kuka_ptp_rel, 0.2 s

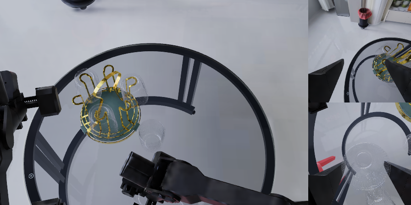R joints 69 66 45 -51 -1 -1, 83 -8 91, 10 29 -95, 94 -33 0, 74. L joints 13 53 72 -60 1 0, 247 287 296, 73 16 -66, 22 -98 0, 82. Camera -107 -36 952, 47 2 -88, 4 -100 0

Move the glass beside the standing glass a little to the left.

R: PTP_REL {A1 0.41, A2 0.64, A3 -0.69, A4 1.01, A5 0.54, A6 0.38}
R: GRIP(85.0)
L: GRIP(81.8)
